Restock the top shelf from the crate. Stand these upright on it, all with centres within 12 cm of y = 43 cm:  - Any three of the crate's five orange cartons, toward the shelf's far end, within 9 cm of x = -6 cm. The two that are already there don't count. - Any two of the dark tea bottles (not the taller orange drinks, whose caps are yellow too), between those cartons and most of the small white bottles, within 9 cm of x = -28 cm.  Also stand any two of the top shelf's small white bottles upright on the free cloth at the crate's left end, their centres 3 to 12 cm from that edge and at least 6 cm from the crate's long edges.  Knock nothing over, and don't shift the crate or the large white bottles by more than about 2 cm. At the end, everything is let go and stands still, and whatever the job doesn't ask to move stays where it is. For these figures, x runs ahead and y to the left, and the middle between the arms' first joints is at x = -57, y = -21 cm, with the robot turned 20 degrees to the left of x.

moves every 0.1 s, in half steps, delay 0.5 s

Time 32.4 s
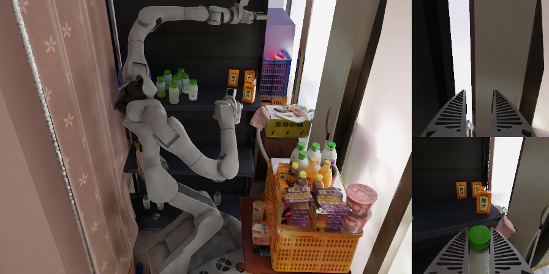C534 R551748687532540586594500465044e513750547 L585644759584517552553499415058e430625696

R632544473500516500490
R629552479500518500490
R623558483502522501490
R603578496502520501490e485516548
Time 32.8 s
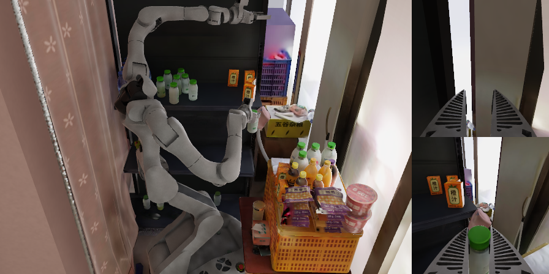C534 R579760681542541581589500454044e514749542 L585644759584517552553499415058e430625696

R588594505502520501490
R565614515501522503490
R557616519502524501490
R541600516502518501490
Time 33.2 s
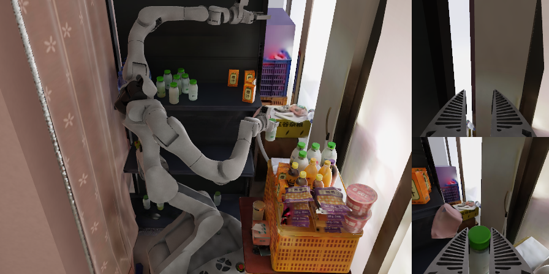C534 R602770676551541575583500444044e514749545 L585644759584517552553499415058e430625696

R526586515502512501490
R515562510502506501490
R507544509
R504530506
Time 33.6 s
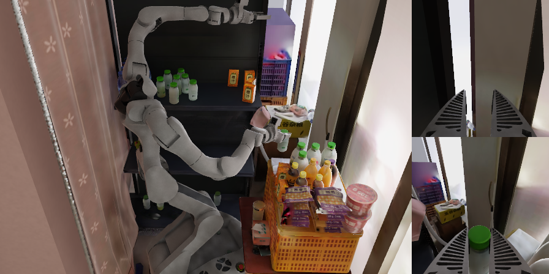C534 R619791677563541566573499431044e510751556 L585644759584517552553499415058e430625696

R502524505
R500516504
R501510503
hold
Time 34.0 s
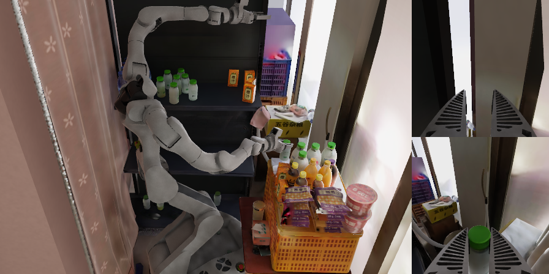C534 R622807678566541563569500427044e506752566 L585644759584517552553499415058e430625696

R501496503
R500494504
R501494503
R501496503
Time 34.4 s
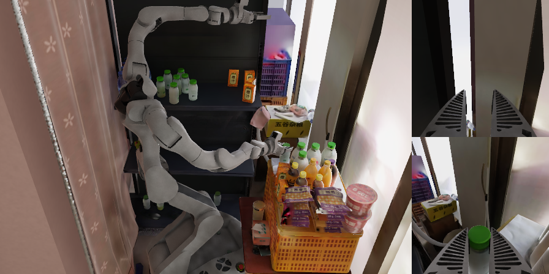C534 R622811679566541563569500427043e505751569 L585644759584517552553499415058e430625696

R501496503
R501496503
R501494503
R502494501
R502496501
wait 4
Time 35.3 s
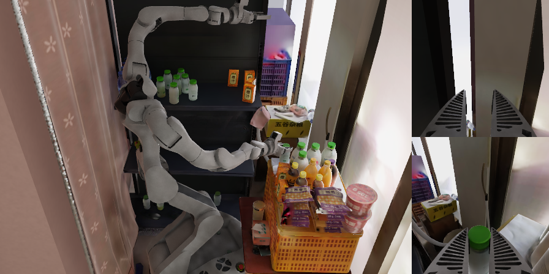C534 R622811679566541563569500428043e505751570 L585644759584517552553499415058e430625696

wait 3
R500500500500500500540
R500500500500500500540
R500500500500500500539
R500502500500500500512
hold
hold
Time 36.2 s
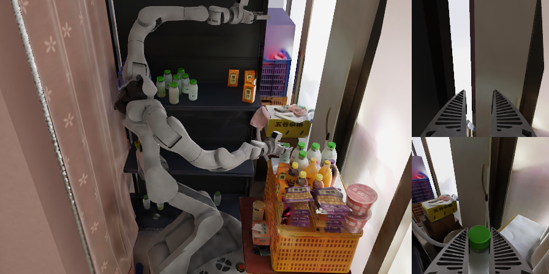C534 R622811679566541563569500427046e505751570 L585644759584517552553499415058e430625696

hold
hold
R476482480
R453462457
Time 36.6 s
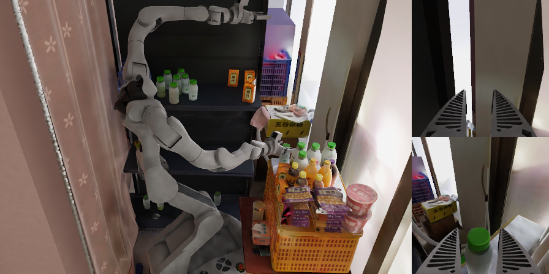C534 R623811679566541563569500427084e505752568 L585644759584517552553499415058e430625696

R428468422
R414474407
R407492400499514502500
R404506397503526499500
R393518401506528502500
R395516402506526500500
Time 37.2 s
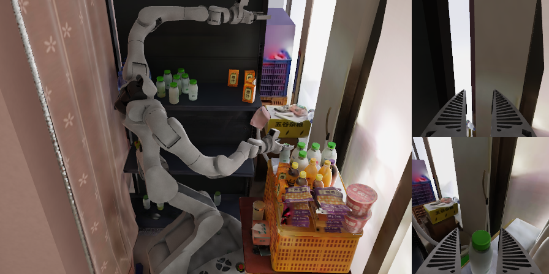C534 R615802673567539564569500428084e502757556 L585644759584517552553499415058e430625696

R406516395505528498500
R413520390504530500500e380518450
R436526381501530503500e386512463
R451536375500530506500
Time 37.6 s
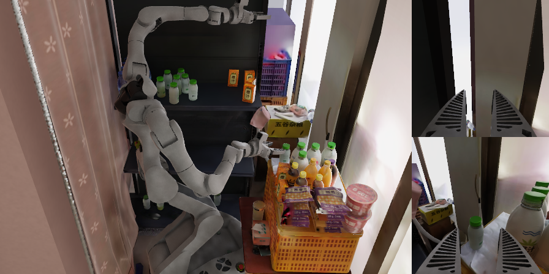C534 R597798654576536554558501418084e489764537 L585644759584517552553499415058e430625696

R474538377497530507500
R490536380496528505500e424500491
R496528402497522503500e425502504
R485536425497518507500
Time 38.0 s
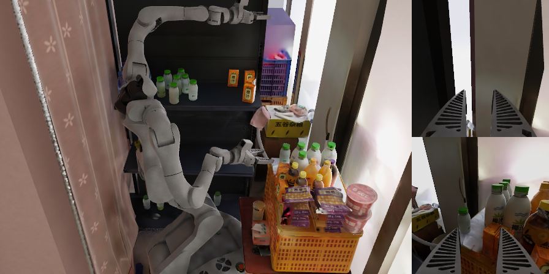C534 R583799633586533538540502408084e470768526 L585644759584517552553499415058e430625696

R490526444498514506500
R497516454497510503500e457500517
R497512464499508502500e451500526
R488520476500506504500
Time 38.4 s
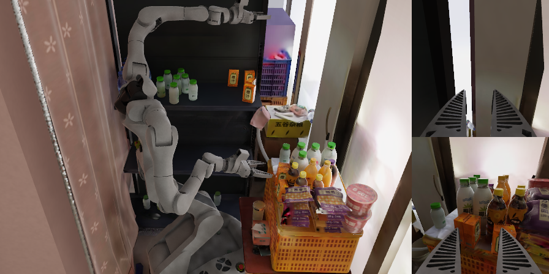C534 R581803610592535520521501402084e456768523 L585644759584517552553499415058e430625696

R493516480499506504500
R499510480e469500524
R499506487e471500523
R489514496
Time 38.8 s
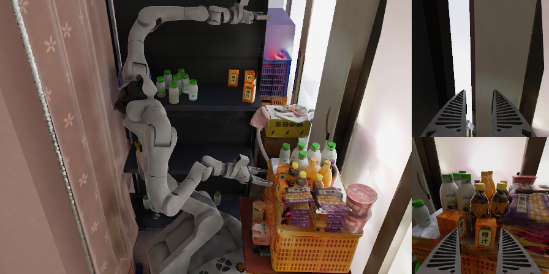C534 R581806601592536513514501401084e448768525 L585644759584517552553499415058e430625696

R495506496
R497504497
R497504497
R498506495
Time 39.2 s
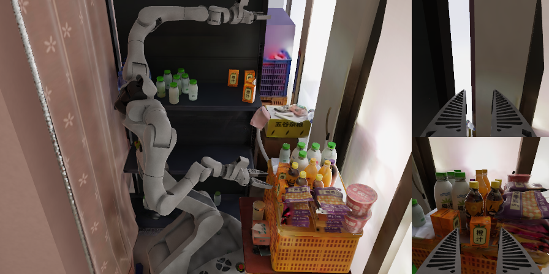C534 R581807598592537510511500401084e443768528 L585644759584517552553499415058e430625696

R498506495
R500504496
R500504496
R500504496
R500504496
R500504496
R499504497
R498504499
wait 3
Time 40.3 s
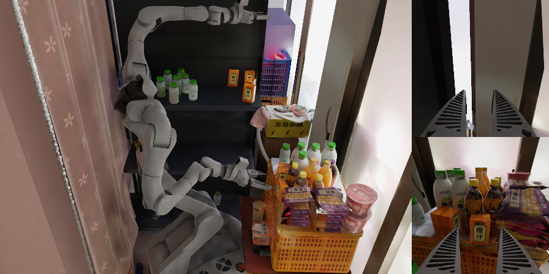C534 R581807598592537510511500401084e442768530 L585644759584517552553499415058e430625696

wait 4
R511508500500500500496
R523518501
R544520503
R553524506e520510542
R560522507e524510546
R557522508
R553512506
R545506505
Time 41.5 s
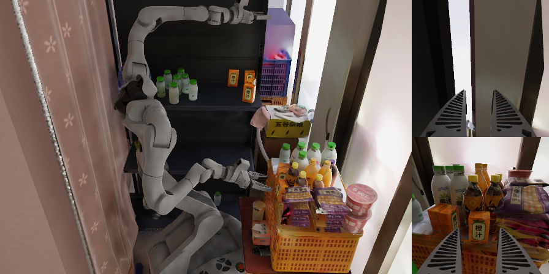C534 R584812598592538510511499401080e444769532 L585644759584517552553499415058e430625696

R535502503
R531500504
R518498503
R510494502
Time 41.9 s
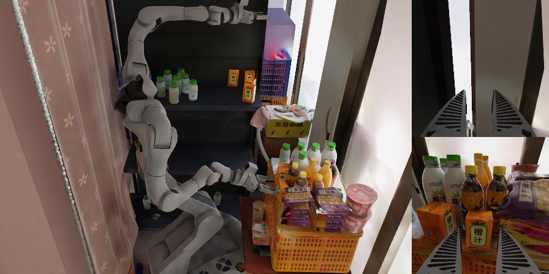C534 R594818599592538510511499401080e449771538 L585644759584517552553499415058e430625696

R506494502
R504494501
R504496501
R504496501
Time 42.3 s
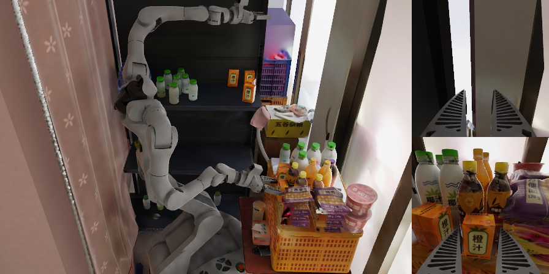C534 R599819599592538510511499401080e453771540 L585644759584517552553499415058e430625696

R504496501
R504494501
R504494501
R504496501
R504496501
R502496501
R502496501
R502496501
R502496501503500499460
R502496501503500499460
R501500498500500500460
R501500498500500500460
R501500498500500500460
R496462500
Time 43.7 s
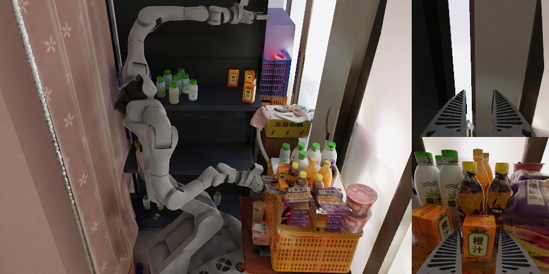C534 R599818600592538510511500401064e454771540 L585644759584517552553499415058e430625696

R490424503
R484390502
R480376503
R479370509
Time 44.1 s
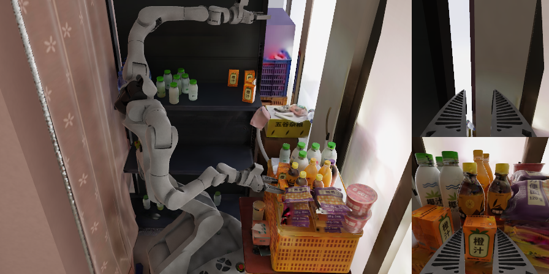C534 R599817600592538511511500401063e453771540 L585644759584517552553499415058e430625696

R477370514e495500550
R476382538501494498490e498500559
R476398555501488498490
R476422564501468498490
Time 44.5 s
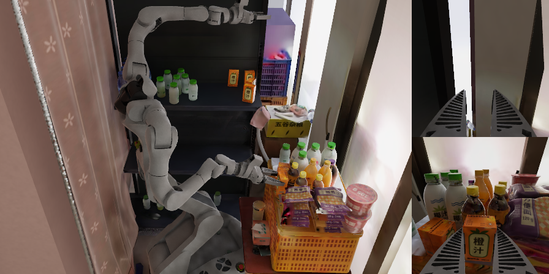C534 R597799600592538511511500401063e453771541 L585644759584517552553499415058e430625696

R479438569501452498490
R476440575497448497490e566500460
R470434591496448499490
R469426599499448497490
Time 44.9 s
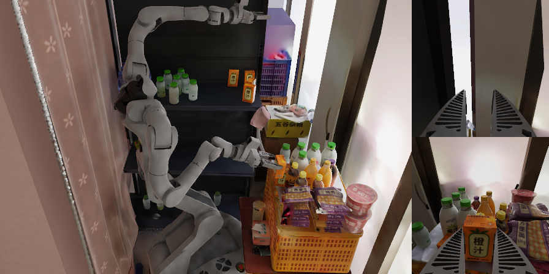C534 R591778607591538514516500401063e454771545 L585644759584517552553499415058e430625696

R471422598500448496490e622478476
R472424597499448497490e634464468
R480426593497450497490
R477430594498450495490
